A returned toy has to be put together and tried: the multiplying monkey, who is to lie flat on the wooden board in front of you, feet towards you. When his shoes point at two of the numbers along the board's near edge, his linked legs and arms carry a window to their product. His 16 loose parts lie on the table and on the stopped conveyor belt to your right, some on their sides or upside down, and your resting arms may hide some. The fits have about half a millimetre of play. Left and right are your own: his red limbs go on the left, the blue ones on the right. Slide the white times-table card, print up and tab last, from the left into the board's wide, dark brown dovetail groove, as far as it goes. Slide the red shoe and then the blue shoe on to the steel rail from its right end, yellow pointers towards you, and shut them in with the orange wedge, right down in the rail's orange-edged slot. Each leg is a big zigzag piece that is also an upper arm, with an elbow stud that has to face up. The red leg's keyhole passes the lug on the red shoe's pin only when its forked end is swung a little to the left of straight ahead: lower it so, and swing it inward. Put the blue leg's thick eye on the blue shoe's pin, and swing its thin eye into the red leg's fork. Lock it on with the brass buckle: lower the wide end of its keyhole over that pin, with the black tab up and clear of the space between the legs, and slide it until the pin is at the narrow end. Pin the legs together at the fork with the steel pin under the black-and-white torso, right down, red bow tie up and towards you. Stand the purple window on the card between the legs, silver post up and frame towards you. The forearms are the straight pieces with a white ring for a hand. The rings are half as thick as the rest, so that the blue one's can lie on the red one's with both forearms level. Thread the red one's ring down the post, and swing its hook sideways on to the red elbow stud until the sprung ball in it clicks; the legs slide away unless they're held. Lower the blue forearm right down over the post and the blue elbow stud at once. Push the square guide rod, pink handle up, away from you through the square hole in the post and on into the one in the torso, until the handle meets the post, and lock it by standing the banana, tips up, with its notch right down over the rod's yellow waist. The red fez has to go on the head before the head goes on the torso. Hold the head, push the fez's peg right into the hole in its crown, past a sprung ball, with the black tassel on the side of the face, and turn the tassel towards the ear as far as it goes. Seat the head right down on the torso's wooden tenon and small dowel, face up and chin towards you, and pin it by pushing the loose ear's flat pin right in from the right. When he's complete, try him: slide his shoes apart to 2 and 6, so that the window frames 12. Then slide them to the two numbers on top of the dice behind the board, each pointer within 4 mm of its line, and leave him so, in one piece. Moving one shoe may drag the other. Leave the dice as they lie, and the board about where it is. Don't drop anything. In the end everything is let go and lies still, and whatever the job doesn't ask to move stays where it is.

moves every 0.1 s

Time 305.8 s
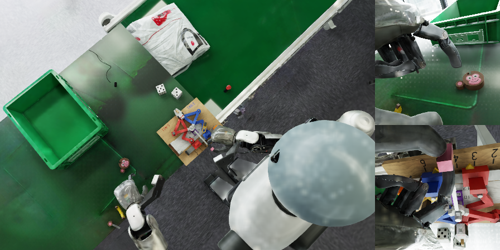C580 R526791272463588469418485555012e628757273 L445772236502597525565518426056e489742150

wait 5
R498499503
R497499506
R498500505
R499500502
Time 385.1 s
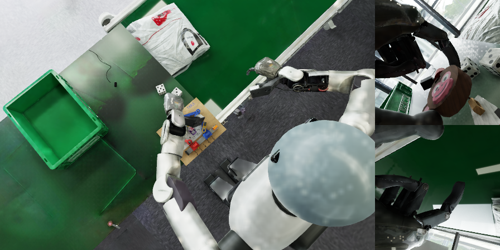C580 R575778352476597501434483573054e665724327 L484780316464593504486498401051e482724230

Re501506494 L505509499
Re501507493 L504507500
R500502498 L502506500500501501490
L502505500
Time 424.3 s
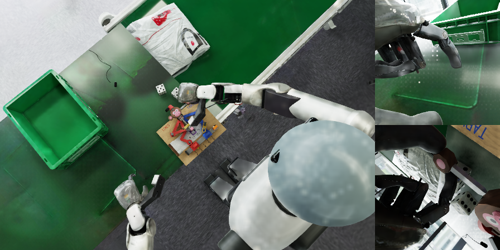C580 R498793329499598519400498507020e582732317 L446772236501597525566518427055e461713146

R497497498
R497497498
R497497499
R498498499
R498498499
R498498499
R499499499
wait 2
R502500501
R504500503
R504501503
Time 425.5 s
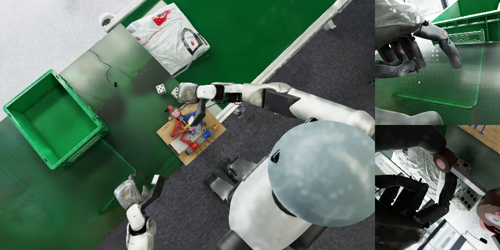C580 R497791328497598519400496506020e583732317 L446772236501597525566518427055e461713146

R504503503
R504504503
R504504504
R504504504
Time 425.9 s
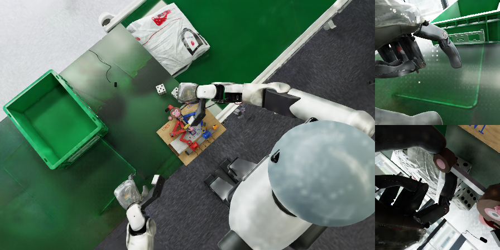C580 R497791328497598519400496506020e583732317 L446772236501597525566518427055e461713146

R504504503
R503503503
R503502503
R502501502
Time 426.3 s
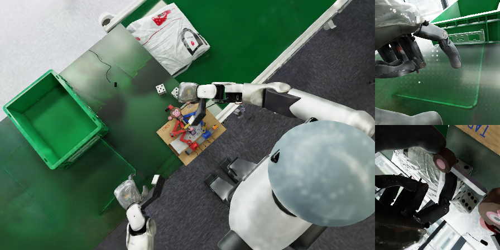C580 R498792329498598519400497507020e583732317 L446772236501597525566518427055e461713146

hold
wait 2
R499500502500497500490
R498499503500495500490
R495497503501493501490
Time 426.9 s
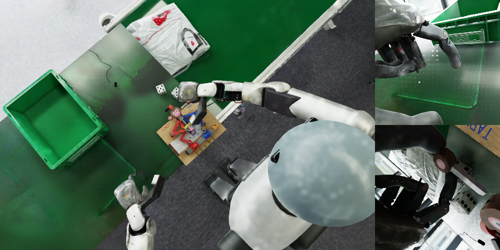C580 R498793330498598519400497502020e582731318 L446772236501597525566518427055e461713146

R494497502501493501490
R496497501500496500490
R497497499
R496498498
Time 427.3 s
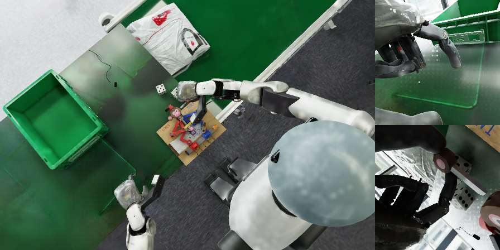C580 R497792331497598519400497498020e580729317 L446772236501597525566518427055e461713146

R495499496
R495498495
R496498496
R497498498
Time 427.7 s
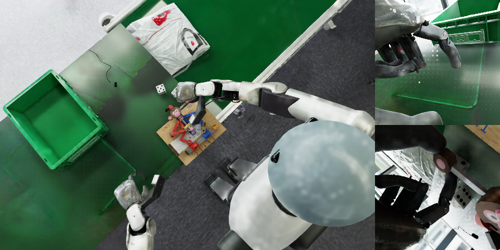C580 R496792330497598518400497498020e579728316 L446772236501597525566518427055e461713146

R497498498
R496498497
R495499496
R496498497
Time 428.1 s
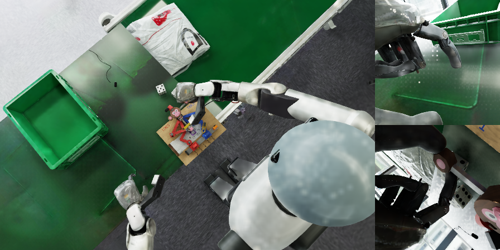C580 R496792329497598518400497498020e578728315 L446772236501597525566518427055e461713146

R497498497
R497498497
R497498497
R497498497
R497498497
R497498497
R498498497
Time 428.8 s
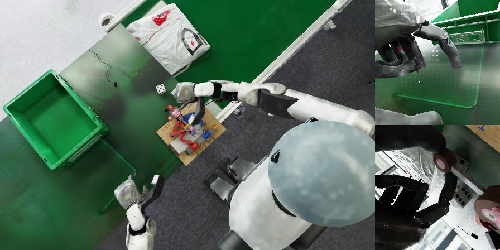C580 R496792329497598519400497498020e577728315 L446772236501597525566518427055e461713146

R498498497
R498499498
hold
hold
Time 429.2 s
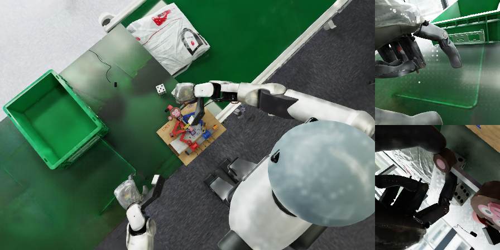C580 R495792329497598518400497497020e577728315 L446772236501597525566518427055e461713146

hold
hold
R498499499501499500508
R497499498
R495499496
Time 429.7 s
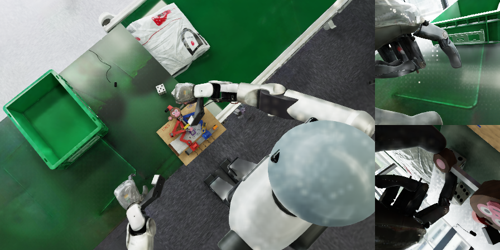C580 R495792328497598519400497497020e576727314 L446772236501597525566518427055e461713146

R495499496500498500500
R494499495
R493498494
R494498494
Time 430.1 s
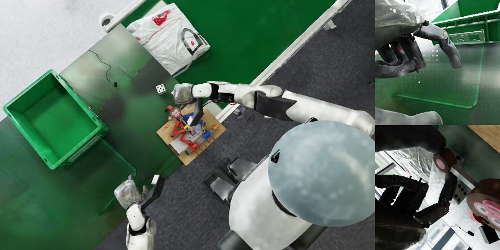C580 R494792328498598519400498496020e573725312 L446772236501597525566518427055e461713146

R495498495
R496497496
R496497495
R496498496
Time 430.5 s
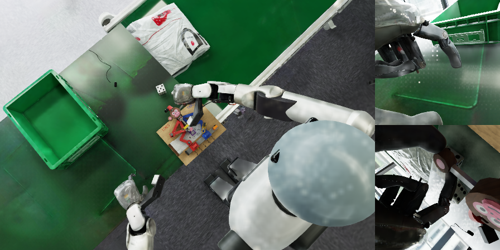C580 R494792328498598520400498496020e573725312 L446772236501597525566518427055e461713146

R497498496
R497497496
R497498496
R497499497
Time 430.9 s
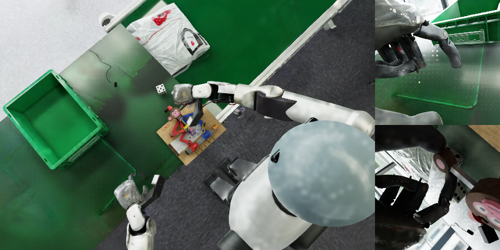C580 R493792328497598520400498495020e573725312 L446772236501597525566518427055e461713146

R497499497
R497498497
R497498497
R497498497
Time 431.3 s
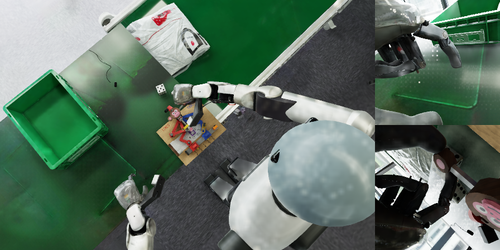C580 R493792328497598520400498495020e572725311 L446772236501597525566518427055e461713146

R497497497
R498497497
R498498497
R498499498
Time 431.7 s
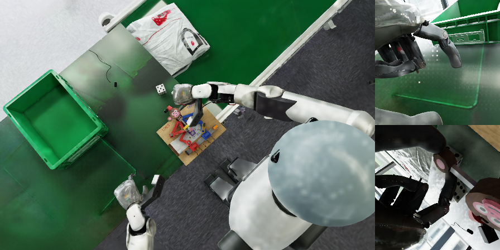C580 R493792327497598520400498495020e573725312 L446772236501597525566518427055e461713146

R498499498
R498498498
R499499498
R499499498
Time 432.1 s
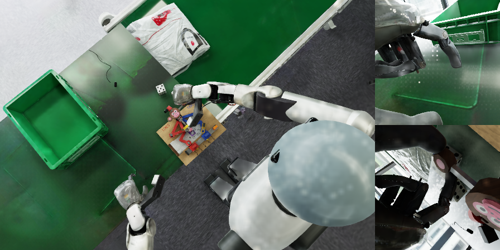C580 R493792327497598519400498495020e573725311 L446772236501597525566518427055e461713146

R499499499
hold
hold
R500500500500499500517
